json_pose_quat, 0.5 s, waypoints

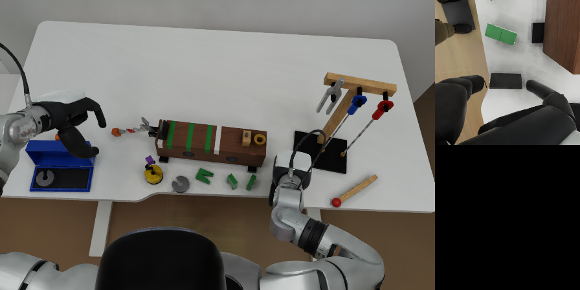R 287 -229 24, 0 0 -100, 98 -18 0, 54, tips -9 73 197, -13 147 199, -17 98 120, -37 101 116, -58 102 120. L 360 201 169, -7 -34 -94, 99 -15 -1, 55, tips -6 69 202, -4 138 207, 5 92 125, 26 97 121, 46 100 126. Camera -22 -13 868, 45 -7 -89, -5 -100 5
{"right": {"position": [0.287, -0.229, 0.024], "rotation": [0.000, -0.769, -0.639, -0.001], "gripper": 0.054, "thumb": [-0.009, 0.073, 0.197], "index": [-0.013, 0.147, 0.199], "middle": [-0.017, 0.098, 0.120], "ring": [-0.037, 0.101, 0.116], "little": [-0.058, 0.102, 0.120]}, "left": {"position": [0.360, 0.201, 0.169], "rotation": [0.110, 0.747, 0.641, -0.138], "gripper": 0.055, "thumb": [-0.006, 0.069, 0.202], "index": [-0.004, 0.138, 0.207], "middle": [0.005, 0.092, 0.125], "ring": [0.026, 0.097, 0.121], "little": [0.046, 0.100, 0.126]}}

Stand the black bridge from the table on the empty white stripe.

{"right": {"position": [0.285, -0.230, 0.020], "rotation": [0.004, -0.768, -0.640, 0.004], "gripper": 0.048, "thumb": [-0.009, 0.075, 0.196], "index": [-0.013, 0.145, 0.198]}, "left": {"gripper": 0.061}}
